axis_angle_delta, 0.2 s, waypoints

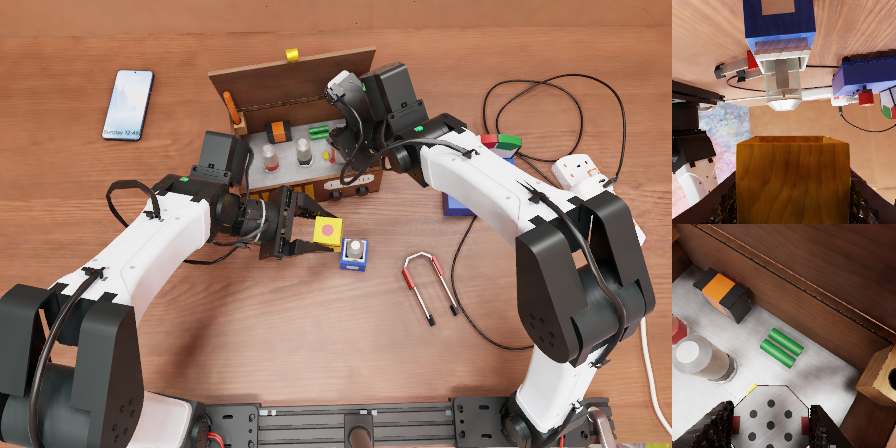R 460 8 102, 49 46 -75, 69 -73 0, 39. L 275 37 131, -8 -88 -47, 99 -14 9, 42. Camera 65 30 792, 32 -1 -95, -3 -100 0

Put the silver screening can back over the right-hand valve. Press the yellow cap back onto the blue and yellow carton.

right position: 0.2 0.0 0.2; rotation: -0.33 -0.90 -0.27 0.5; gripper: 3.3
left position: 0.0 0.0 0.0; gripper: 3.1
